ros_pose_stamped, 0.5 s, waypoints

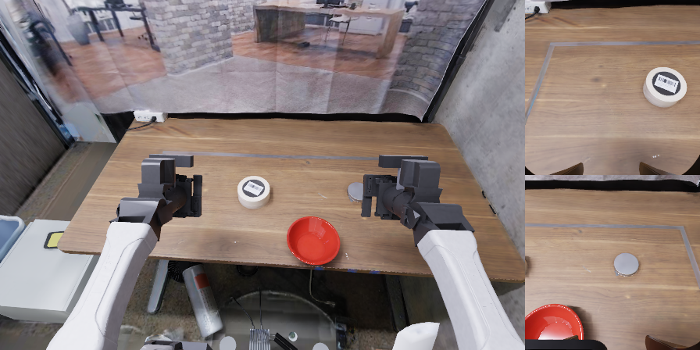R 357 -248 235, 76 1 -65, 2 -100 1, 74. L 342 251 222, 74 1 -67, 1 -100 -1, 61. Camera -59 23 824, 65 4 -75, 6 -100 -1
right_pose: {position: {x: 0.3565, y: -0.2480, z: 0.2347}, orientation: {x: 0.909, y: 0.009, z: 0.418, w: 0.001}}
right_gripper: {position: 0.0740}
left_pose: {position: {x: 0.3422, y: 0.2515, z: 0.2217}, orientation: {x: -0.915, y: 0.000, z: -0.404, w: 0.007}}
left_gripper: {position: 0.0614}

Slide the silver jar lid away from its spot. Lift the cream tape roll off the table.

right_pose: {position: {x: 0.4294, y: -0.2612, z: 0.1967}, orientation: {x: 0.927, y: 0.054, z: 0.370, w: -0.010}}
left_pose: {position: {x: 0.4121, y: 0.2076, z: 0.1865}, orientation: {x: -0.915, y: 0.000, z: -0.404, w: 0.007}}
